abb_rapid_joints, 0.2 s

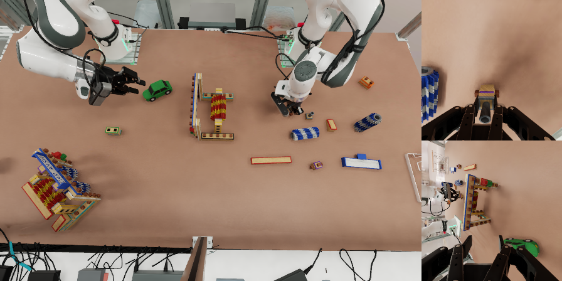R joints 44 -11 -29 -144 50 124 -33, 384 -267 249, -17 69 -71, 17 -69 -71, 57. L joints -20 9 1 -150 21 147 25, 359 423 45, -11 23 -97, -91 -42 0, 31. Camera 839 24 935, -32 0 -95, -1 100 0
T_ROB_R: MoveAbsJ [43.9,-10.9,-29.2,-144.3,49.8,123.7,-32.9], vmax, fine, tool0;
T_ROB_R: g_MoveTo 57.3;
T_ROB_L: MoveAbsJ [-19.9,9.2,0.5,-150.3,20.7,146.6,25.4], vmax, fine, tool0;
T_ROB_L: g_MoveTo 31.2;

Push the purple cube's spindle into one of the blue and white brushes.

T_ROB_R: g_MoveTo 57.5;
T_ROB_L: MoveAbsJ [-19.5,-0.3,-0.9,-150.6,16.8,137.6,29.4], vmax, fine, tool0;
T_ROB_L: g_MoveTo 0.7;
